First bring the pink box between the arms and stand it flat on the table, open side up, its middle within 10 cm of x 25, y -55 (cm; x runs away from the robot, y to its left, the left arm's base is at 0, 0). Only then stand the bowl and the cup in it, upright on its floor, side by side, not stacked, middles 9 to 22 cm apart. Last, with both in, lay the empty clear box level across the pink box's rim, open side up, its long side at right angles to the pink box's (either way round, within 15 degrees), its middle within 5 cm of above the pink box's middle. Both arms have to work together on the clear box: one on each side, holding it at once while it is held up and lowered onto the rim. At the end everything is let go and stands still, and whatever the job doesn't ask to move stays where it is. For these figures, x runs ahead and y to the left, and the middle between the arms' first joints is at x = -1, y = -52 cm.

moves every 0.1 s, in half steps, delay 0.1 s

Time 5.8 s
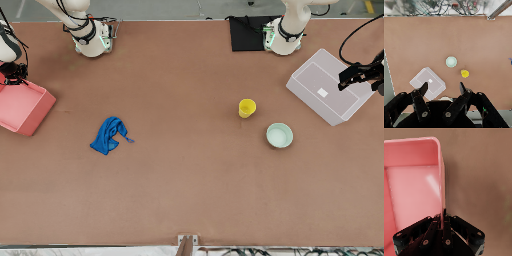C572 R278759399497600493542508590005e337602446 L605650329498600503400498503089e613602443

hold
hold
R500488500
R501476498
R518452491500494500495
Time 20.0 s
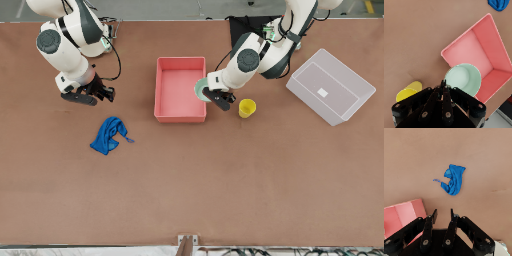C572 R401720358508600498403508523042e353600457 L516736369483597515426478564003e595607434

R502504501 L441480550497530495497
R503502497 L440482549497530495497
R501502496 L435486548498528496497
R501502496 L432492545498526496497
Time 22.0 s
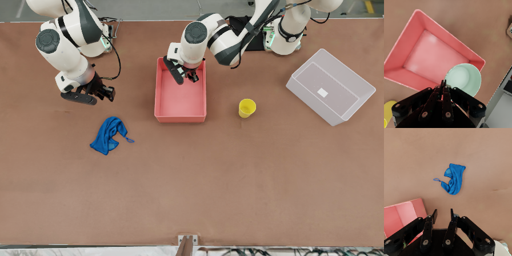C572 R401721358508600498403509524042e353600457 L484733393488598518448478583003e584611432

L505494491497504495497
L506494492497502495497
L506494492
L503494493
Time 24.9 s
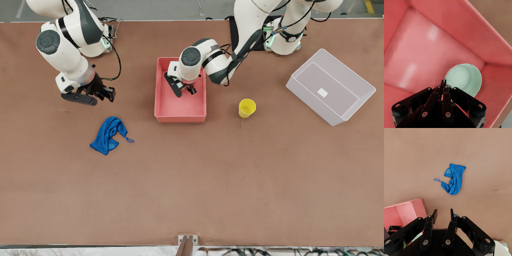C572 R401721358508600498403508524042e353600457 L482763394491598520450478584004e574624419

L495522493494500501533
L497522495494500501533
L497522495494500501533
L497520495496500502519
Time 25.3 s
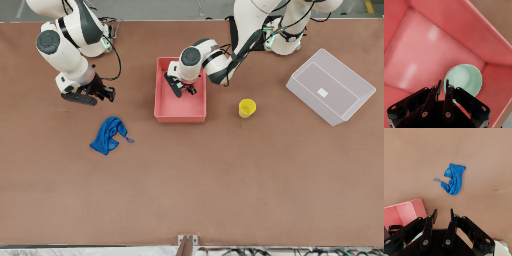C572 R401721358508600498403508524042e353600457 L482764394491598519450479584031e573625418

L497514495496500502506
L498508493
L499506494
hold
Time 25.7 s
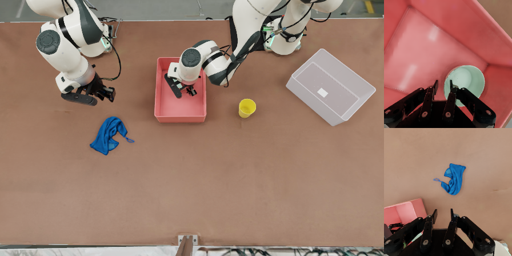C572 R401721358508600498403508524042e353600457 L482765393490598518450479584037e572625418

hold
hold
hold
hold
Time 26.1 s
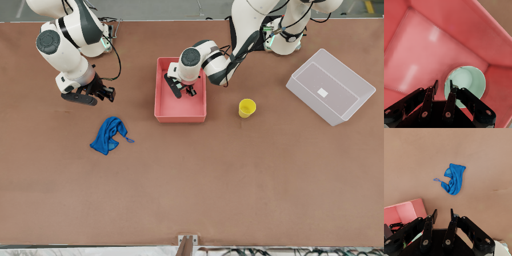C572 R401721358508600498403508524042e353600457 L482766393490598517450480584037e572625419

L502482501
L502464501
L508426499
L516390500498500499500
L538368497
L557358497498500496500
L580378493
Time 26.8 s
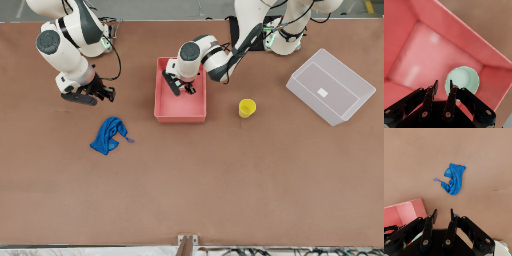C572 R401721358508600498403508524042e353600457 L481752389490598514450483585037e576620423

L597404494497500495500
L612434495496500492500
L616456496496500492500
L619472496493502492500
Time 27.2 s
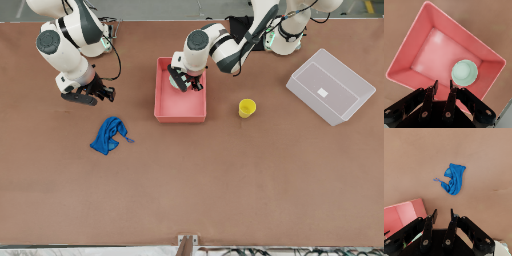C572 R401721358508600498403508524042e353600457 L491742385492599511449486585037e583613430

L621480490493502492500
L622488486491502492500
L622492480489502491500
L620494479486502491500
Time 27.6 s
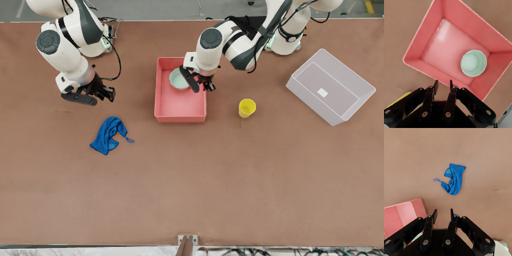C572 R401721358508600498403508524042e353600457 L504740382495600508448491585037e589608434

L620496476484502492500
L620496476482502491500
L620496476482502491500
L620496476485502490500
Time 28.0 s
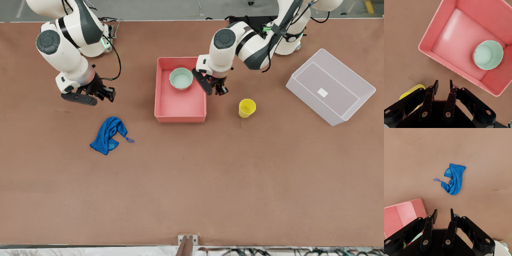C572 R401721358508600498403508524042e353600457 L518741377499600502447498585037e593606438

L620496476485502490500
L614496477486502491500
L603494481488504493500
L591494486489504494500
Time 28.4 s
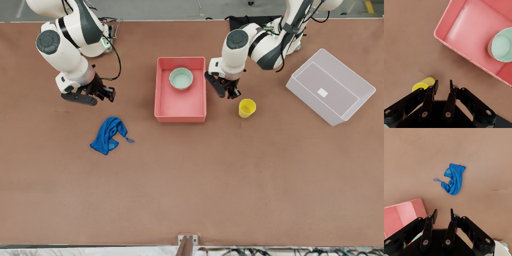C572 R401721358508600498403508524042e353600457 L532743372503600496447505585037e597604441

L579492492491504495500
L568492496491504495500
L558490498493504497500
L552490499493504497500
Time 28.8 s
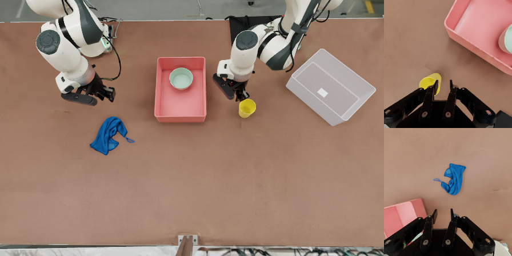C572 R401721358508600498403508524042e353600457 L541743369505600493447508584037e599603443

L547490499494504498500
L547490499495504496500
L547490499495504496500
L547488499495504496500
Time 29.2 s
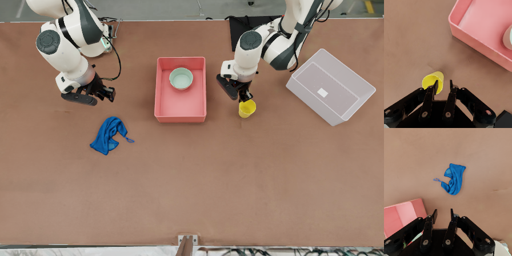C572 R401721358508600498403508524042e353600457 L544744368505600492447509585037e600603443

L540488502495502496500
L536488503495502496500
L529488506494504498500
L528488507494504498500
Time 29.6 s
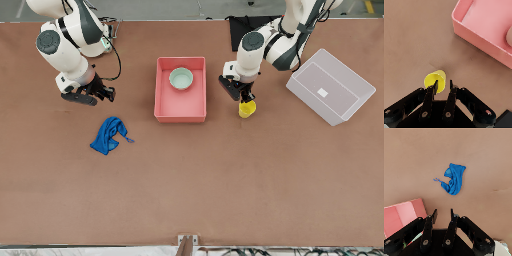C572 R401721358508600498403508524042e353600457 L546744368506599492448510585037e601603444

L528488507
L528488507
L523488506
L516490505
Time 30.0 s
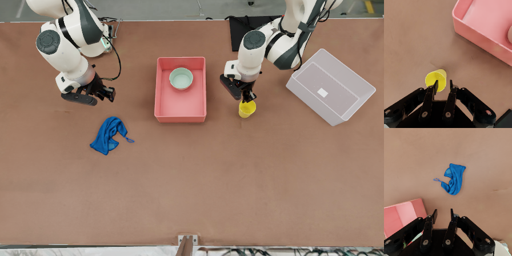C572 R401721358508600498403508524042e353600457 L548743368506599490448512585037e602602445

L506494505
hold
L494502501
L493504499
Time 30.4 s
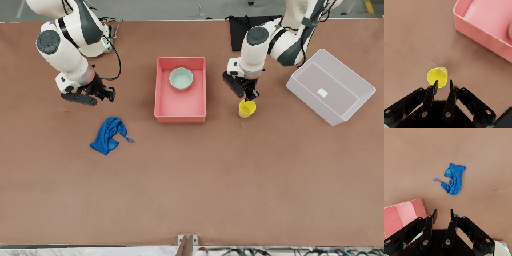C572 R401721358508600498403508524042e353600457 L550742369506599489449513585037e603602448

L494504498
L495504496
L495504496
L495504496
L495504496
L495504496
L495504496
L497522497
L498538499
L502566501
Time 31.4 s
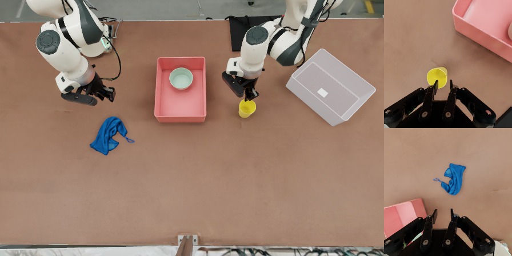C572 R401721358508600498403508524042e353600457 L549743369506599488450513585037e602602446

L503588503
L505590504503494500500
L505584504504494501500
L506566499503494500500
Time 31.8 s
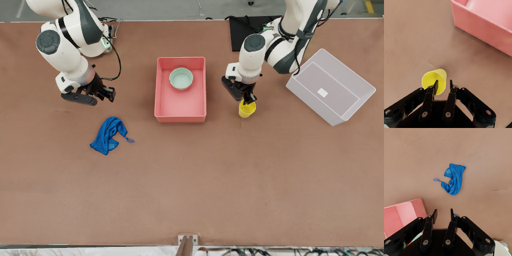C572 R401721358508600498403508524042e353600457 L550752369506599489451513586037e600604440

L505548494
L502526491500494500464
L500512490500494500464
L499504492498494499465
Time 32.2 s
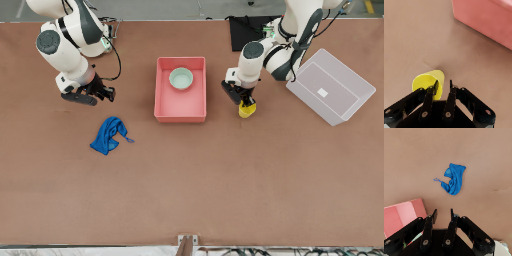C572 R401721358508600498403508524042e353600457 L550760369506599490450511586019e598606433

L501502493498494499482
L503504497498494499494
L504504498500496500494
L504504498500496500494
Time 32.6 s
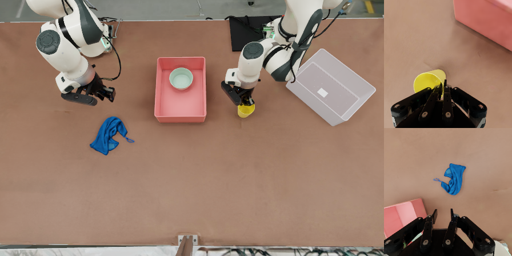C572 R401721358508600498403508524042e353600457 L550759368506599490449512585006e598607433

L503504500
L500504500
L499504502
L497504503
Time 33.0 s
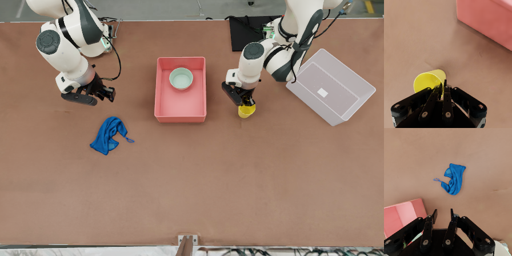C572 R401721358508600498403508524042e353600457 L551759368506599490448512585006e598607433

L497490503
L497478503
L487442503
L479406504
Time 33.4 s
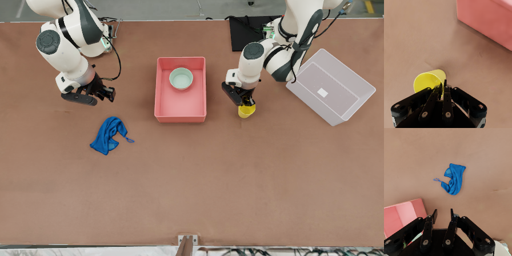C572 R401721358508600498403508524042e353600457 L550759368506599490448512585006e598606433

L462382505
L450366511
L439372518
L434388521
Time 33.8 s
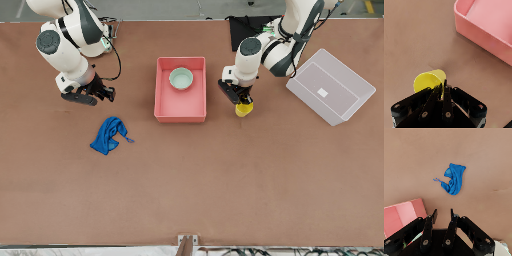C572 R401721358508600498403508524042e353600457 L544748366506599490447512584006e599605439

L429408524
L424422524
L418434521
L414440520
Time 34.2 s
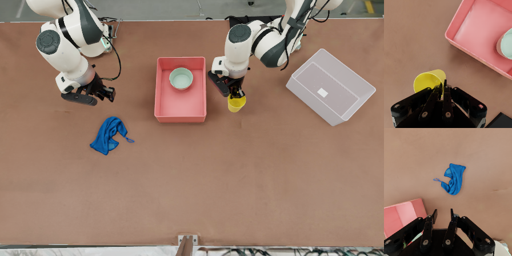C572 R401721358508600498403508524042e353600457 L534737367506599488449513585006e599603444

L407448520
L402456519
L398464518506500499495
L396470516506500499495
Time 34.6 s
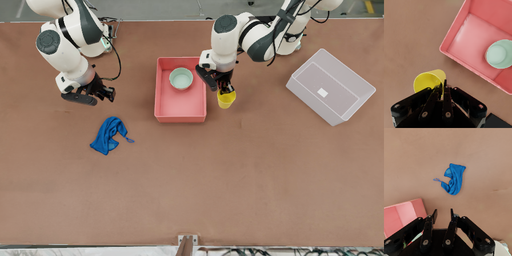C572 R401721358508600498403508524042e353600457 L520729369506599487449514585006e596604443

L396474514506502499495
L397474509
L398474508
L397472506
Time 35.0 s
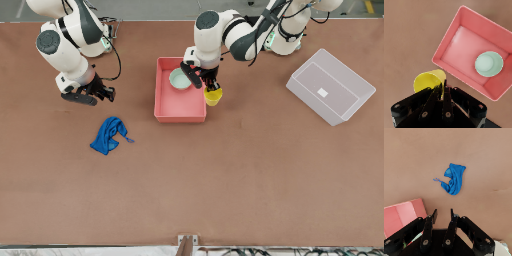C572 R401721358508600498403508524042e353600457 L505727371505599489449512585006e591607438

L401474507
L410476507
L424480505
L448482504
